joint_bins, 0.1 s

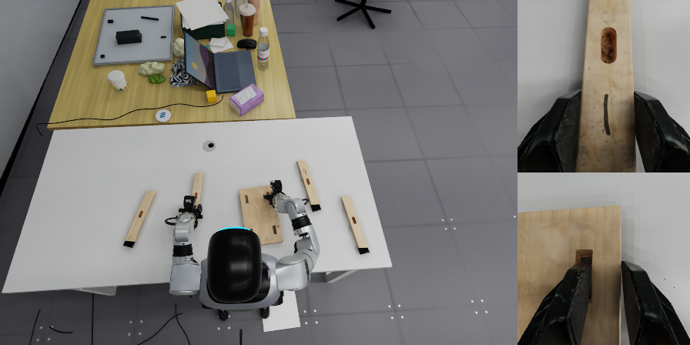R joints -26 -26 13 6 65 64 -30, 348 -120 18, 56 17 -81, 11 -98 -13, 21. L joints -5 13 6 -17 -10 68 -3, 314 190 16, 70 -4 -72, -4 -100 1, 35. Camera -103 -40 1097, 46 -2 -89, -4 -100 1

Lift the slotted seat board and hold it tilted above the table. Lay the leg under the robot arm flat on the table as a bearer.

129 126 124 120 132 128 130 0 122 121 126 118 129 142 138 0
